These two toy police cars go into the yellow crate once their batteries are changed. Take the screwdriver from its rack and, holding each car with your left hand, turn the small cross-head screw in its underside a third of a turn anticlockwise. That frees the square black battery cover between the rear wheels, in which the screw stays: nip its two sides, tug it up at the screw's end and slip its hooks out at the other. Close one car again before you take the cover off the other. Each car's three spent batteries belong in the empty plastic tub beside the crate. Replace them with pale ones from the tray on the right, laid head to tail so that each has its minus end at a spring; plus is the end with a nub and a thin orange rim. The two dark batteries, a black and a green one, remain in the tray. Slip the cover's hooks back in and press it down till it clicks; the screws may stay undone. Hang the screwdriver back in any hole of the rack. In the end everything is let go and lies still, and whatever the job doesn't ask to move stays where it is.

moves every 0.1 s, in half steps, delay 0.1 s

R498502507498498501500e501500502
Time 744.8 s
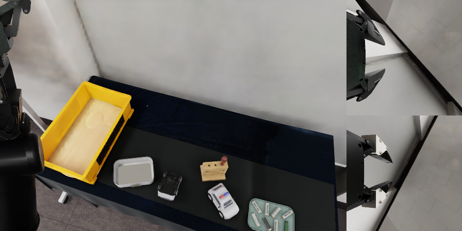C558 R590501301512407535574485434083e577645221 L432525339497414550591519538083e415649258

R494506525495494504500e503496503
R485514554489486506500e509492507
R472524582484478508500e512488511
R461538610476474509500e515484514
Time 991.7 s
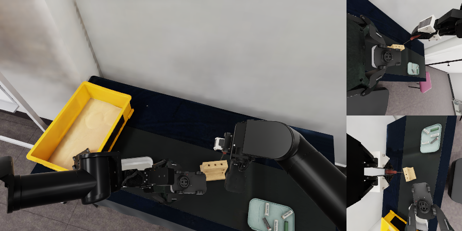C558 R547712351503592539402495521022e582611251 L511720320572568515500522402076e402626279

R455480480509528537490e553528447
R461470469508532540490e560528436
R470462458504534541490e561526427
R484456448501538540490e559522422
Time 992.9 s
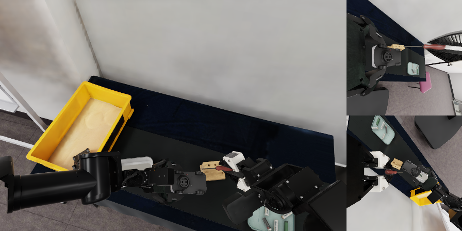C558 R539691325476585547456447572022e608618215 L511720320572568515500522402076e402626279

R501502496
hold
hold
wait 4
R490506495498500494490e497502510
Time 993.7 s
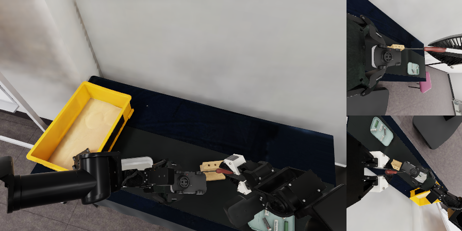C558 R539691323475585547457447573022e608617214 L511720320572568515500522402076e402626279

R470516481496496482490e485502535
R440520462494492472490e473502563
R425510450495490468490e464496579
R428496452498490471490e464490577
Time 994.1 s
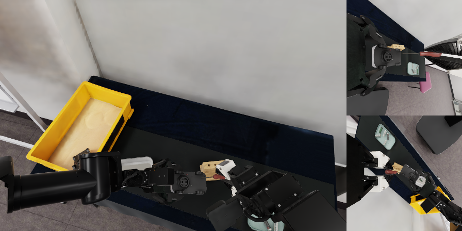C558 R536695318488589544449457575022e605618221 L511720320572568515500522402076e402626279

R447490466500492481490e473488556
R473494484502494493490e488492526
R493496498
hold
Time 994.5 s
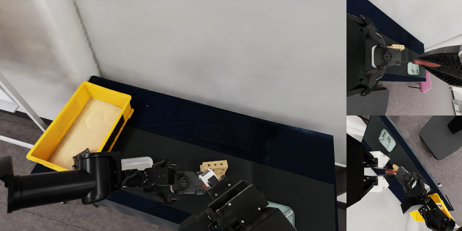C558 R527694313496590543442463573022e601617230 L511720320572568515500522402076e402626279

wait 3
R497502503
R496504506
R494504508
R494504508498502501490
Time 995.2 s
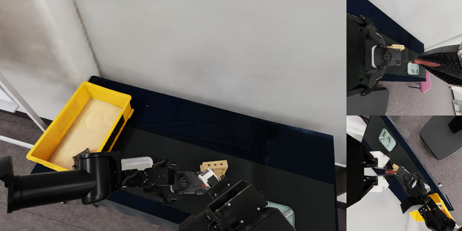C558 R527694313496590544442463572022e600617230 L511720320572568515500522402076e402626279

R492506507
R493504509
R496502506
R497504503
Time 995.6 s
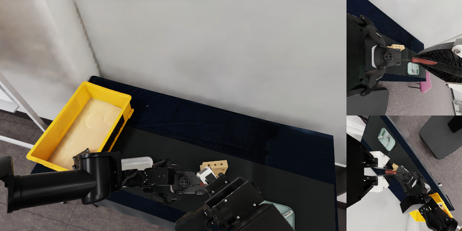C558 R526695314496590543442463573022e599617232 L511720320572568515500522402076e402626279

R497506503
R494510502
R494512500
R496512499
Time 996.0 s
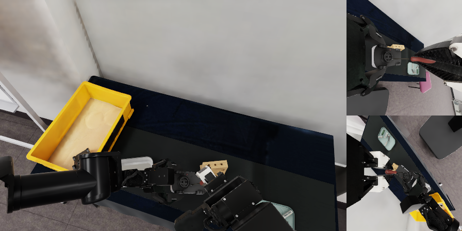C558 R526696315497590543443463573022e598617232 L511720320572568515500522402076e402626279

R497508499
R497506499
R497506499
R497504499
R497504497
R497504497
R497504499
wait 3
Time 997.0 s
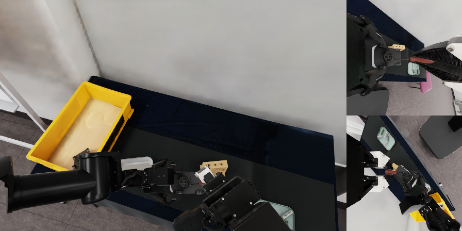C558 R525697316496590543443463573022e598618232 L510720320571569515500522402076e402626279

hold
R501496496
R502490493
R502490493
R501492497
R498498501
R496500501
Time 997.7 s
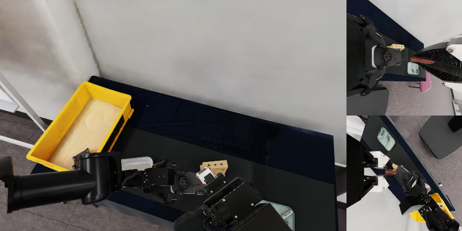C558 R526697315497590543443463573022e598618232 L511720320572568515500521402076e402626279

R496504501
R496504501
hold
hold
hold
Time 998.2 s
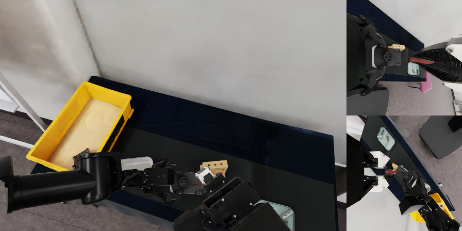C558 R525697315496590543443463573022e598618232 L511720320571568515500521402076e402626279

hold
R498500501501492497490
R498500501505486496490
R498500501507484495490
R500500500507484495490
R500500500505482496490
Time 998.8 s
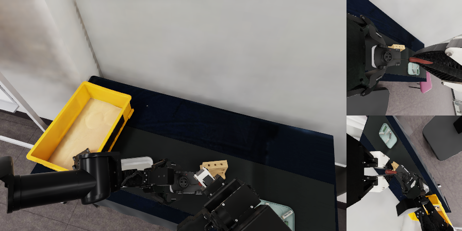C558 R525697316495589546436462566022e600617231 L510720320571569515500522402076e402626279

R500498500506482498490
R500496500506482498490
R500496500507482495490
R498496501507482495490
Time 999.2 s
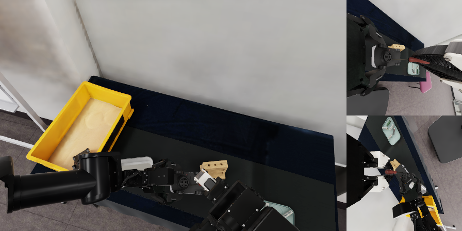C558 R524697316491587548427461556022e603614229 L511720320571568515500521402076e402626279

R497496499507484495490
R498496501507484495490
R498498501505482496490
R500498500506482498490
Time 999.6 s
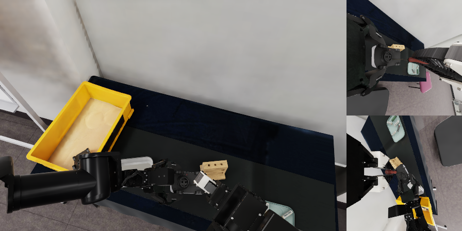C558 R524697316487585551420461545022e605612227 L511720320571568515500522402076e402626279

R500496500508482497490
R500496500507484495490
R498496501507484495490
R498498501507482495490
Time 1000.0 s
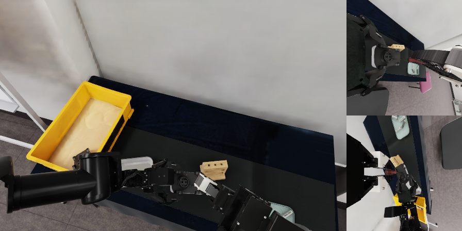C558 R523697316483583553414461534022e607610225 L511720320571568515500521402076e402626279

R498498501505482496490
R500496500505484496490
R500496500508482497490
R500498500508482497490
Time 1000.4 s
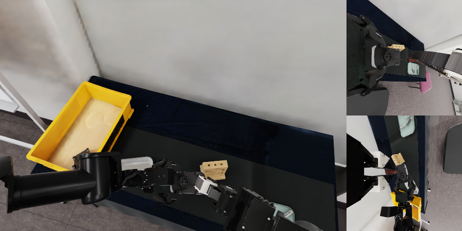C558 R523697316479581554410462521022e608608224 L511720320571568515500522402076e402626279

R498498501507484495490
R498496501507484495490
R498496501505482496490
R500496500504490499490
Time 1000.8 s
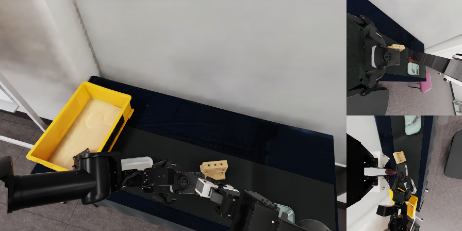C558 R522697316474579555407464509022e609606223 L511720320571568515500522402076e402626279

hold
hold
hold
hold
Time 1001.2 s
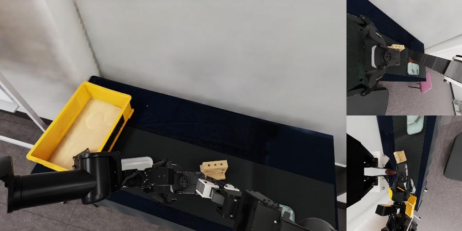C558 R523696316473579556407464506022e610605222 L511720320572568515500522402076e402626279

R498498501504492499490
R498498501506486498490
R498498501506482498490
R498498501506482498490
R498498501506484498490
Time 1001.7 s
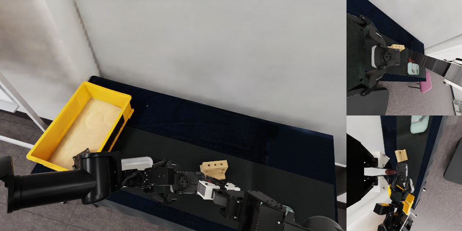C558 R522696316469577556406465495022e611604221 L511720320572568515500522402076e402626279

R498498501506484498490
R498498501508482497490
R498498501508482497490
R500500500506484498490
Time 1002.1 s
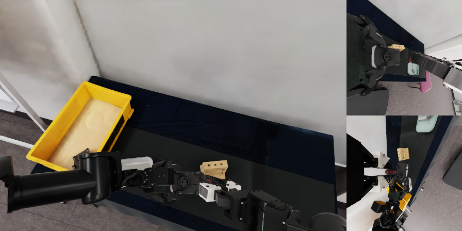C558 R522696316463575555407467482022e611602221 L511720320571568515500522402076e402626279

R500498500506484498490
R500498500508484497490
R500498500508482497490
R500498500506484498490
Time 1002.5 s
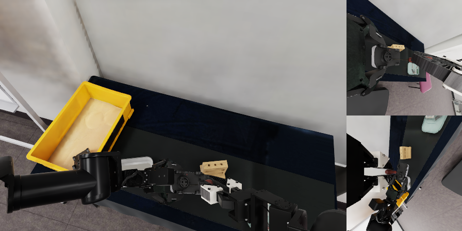C558 R522696316458573554409470470022e612601220 L511720320571568515500522402076e402626279

R500498500506484498490
R500500500508484497490
R500500500508484497490
R500498500506484498490
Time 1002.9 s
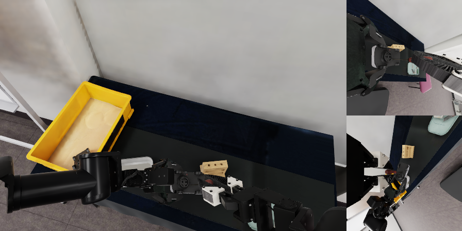C558 R521696316453571552413473458022e613600219 L511720320571568515500522402076e402626279

R500498500506482498490
R500498500508482497490
R500498500508484499490
R500498500508484499490
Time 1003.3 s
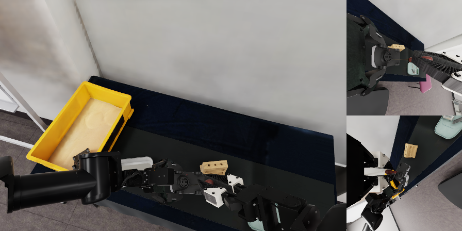C558 R521696315448569549419477446022e613599219 L511720320571568515500522402076e402626279

R500500500506484498490
R498498501506484498490
R498498501508484497490
R498500501506492498490
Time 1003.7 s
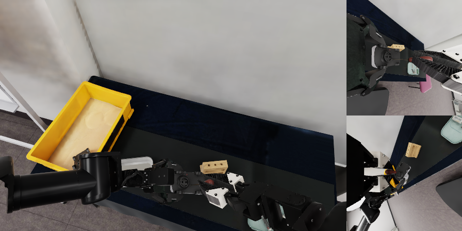C558 R521696315443568546426481436022e613598219 L511720320571568515500522402076e402626279

hold
hold
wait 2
R500498500504492499490
R500498500506486498490
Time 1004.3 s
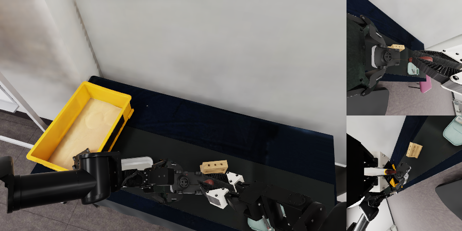C558 R521696315442567546428483433022e613598219 L511720320571568515500522402076e402626279

R500498500506484498490
R498498501508484497490
R498498501508484497490
R498498501507484495490
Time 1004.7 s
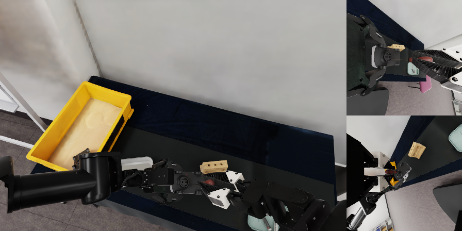C558 R521696315438566542435488425022e613598220 L511720320571568515500522402076e402626279

R498498501507484495490
R498498501508484497490
R498498501508484497490
R498498501508484497490
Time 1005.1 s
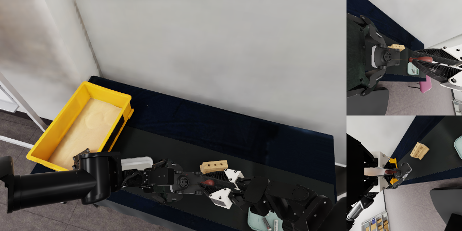C558 R520696314435566538444494417022e612598221 L511720320571568515500522402076e402626279

R498498501508484497490
R498498501508484497490
R498498501507484495490
R498498501507484495490
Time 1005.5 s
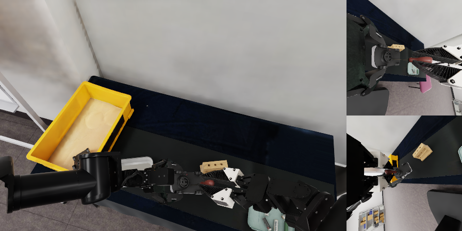C558 R520696314433566534454499411022e612598222 L511720320571568515500522402076e402626279

R498498501508484497490
R500500500508484497490
R498500501508484497490
R498500501507484495490
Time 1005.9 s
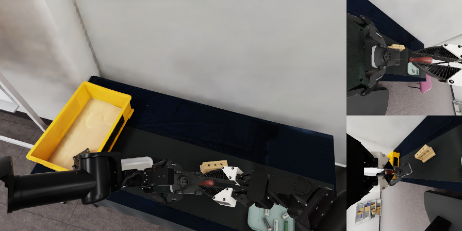C558 R520696313431566530465505407022e611598224 L511720320571568515500522402076e402626279

R498498501507484495490
R500498500508484497490
R500498500508484497490
R500500500508484497490
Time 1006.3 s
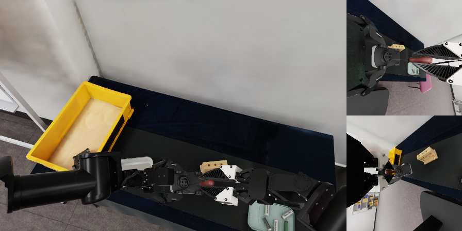C558 R520696313429566525476511404022e610598226 L511720320571568515500522402076e402626279

R498500501509484497490
R498500501509484497490
R498500501504490499490
hold
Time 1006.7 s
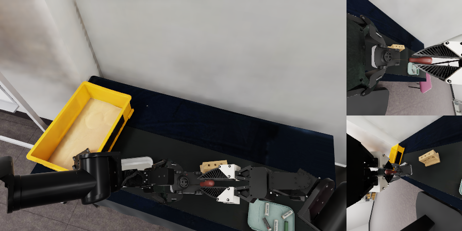C558 R520696312428567521487517402022e609598227 L511720320571568515500522402076e402626279

hold
hold
hold
R500498500504494499490
R500498500507488495490
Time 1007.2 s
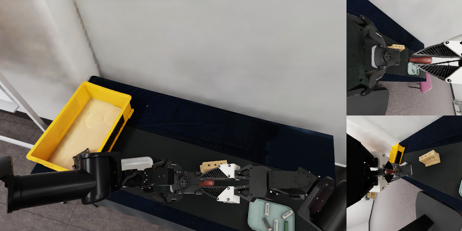C558 R520696313428567520489517402022e609598228 L511720320571568515500522402076e402626279

R500500500507484495490
R500500500508482497490
R500500500508484497490
R500500500508484497490
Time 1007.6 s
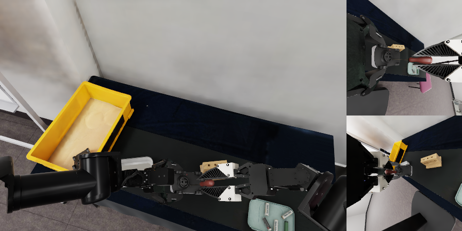C558 R520696312428568515500522402022e607599230 L511720320571568515500522402076e402626279

R500500500509484495490
R500500500507484495490
R500500500507484495490
R503500501508484497490
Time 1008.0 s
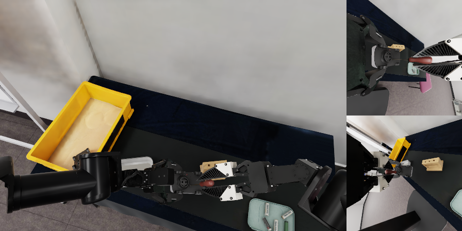C558 R520696312428569511512527404022e606599233 L511720320571568515500521402076e402626279

R502500499509484497490
R500500500509484497490
R501500502507484495490
R501500502507484495490
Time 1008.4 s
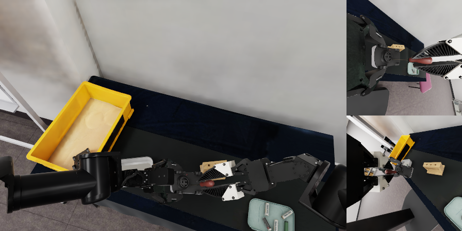C558 R520697311429570506523532408022e603600235 L511720320571568515500521402076e402626279

R501500502507484495490
R501500502508484497490
R501500502506490498490
hold
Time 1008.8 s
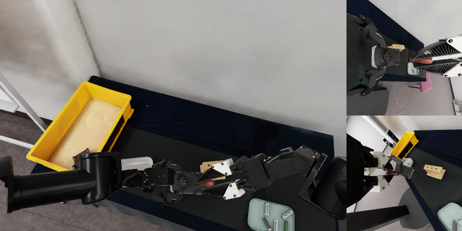C558 R520697311430572502534535413022e601600239 L511720320571568515500522402076e402626279

hold
hold
R501498502
R503496501
R503496501498506501490
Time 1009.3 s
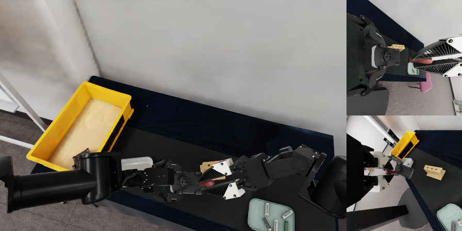C558 R520697311430572501535535413022e601600239 L511720320571568515500522402076e402626279

R503494503496512501490
R503492503493516505490
R503492503493516505490
R504490501497510503490
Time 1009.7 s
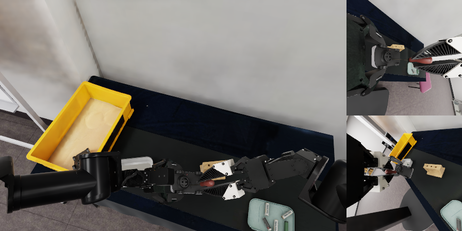C558 R520696311430571504527533409022e603600237 L511719320572568515500522402076e402626279

R506486498
R510478499 L496504501
R512470498 L494506502
R510472499 L492506503
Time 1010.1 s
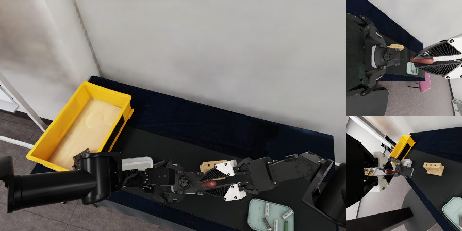C558 R521694310429570506524532408022e604598235 L512719320572568515500522402076e402627279

R510484503 L496504501
R508492504 L496504501
R505494502 L496502499
R506496504
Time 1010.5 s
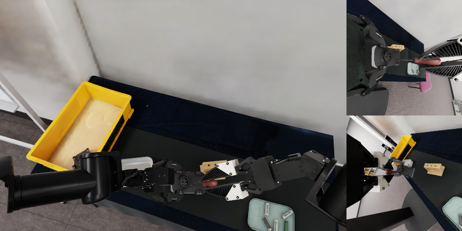C558 R522692310429570506524532408022e605597234 L511719320572568515500522402076e402627279

R503498503
hold
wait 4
R501498510498506501490e500498500
R503492537495520504490e500500500
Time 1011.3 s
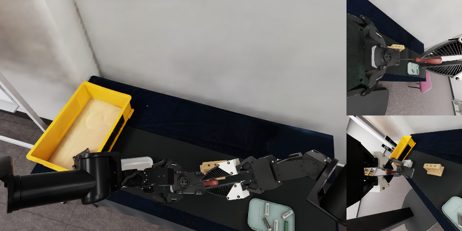C558 R522692310429570506523532408022e606597233 L511720320572568515500522402076e402626279

R508490571493538509490e500504500
R519490595488554513490e499506498
R536502600481564513490e499510498
R554518591475568513490e499510498
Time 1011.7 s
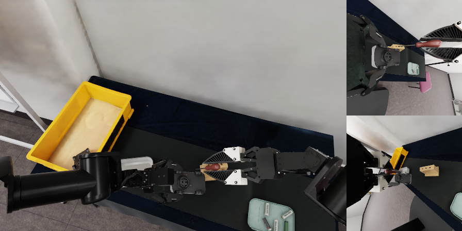C558 R526690326429566523492525404022e606597233 L511720320572568515500522402076e402626279

R563532569470566511490e499510498
R569548543467562508490e499510498
R562552518466556506490e501510496
R551552495468546505490e501508496
